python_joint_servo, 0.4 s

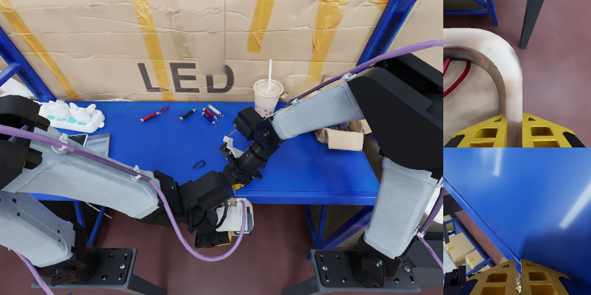R joints 39 110 58 -27 -42 20, 198 -7 11, -31 61 -73, 26 -68 -69, 0. L joints -70 95 35 -1 13 17, 79 -11 -17, -5 -51 -86, -100 2 4, 5. Camera -89 -7 542, 63 2 -78, 1 -100 -2
right.servo_j([0.684, 1.925, 1.010, -0.466, -0.734, 0.355])
right.gripper.move(0.000)
left.servo_j([-1.221, 1.667, 0.605, -0.011, 0.219, 0.299])
left.gripper.move(0.005)

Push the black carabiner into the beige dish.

right.servo_j([0.747, 1.792, 0.896, -0.404, -0.679, 0.435])
left.servo_j([-1.228, 1.698, 0.599, 0.002, 0.180, 0.302])
left.gripper.move(0.000)
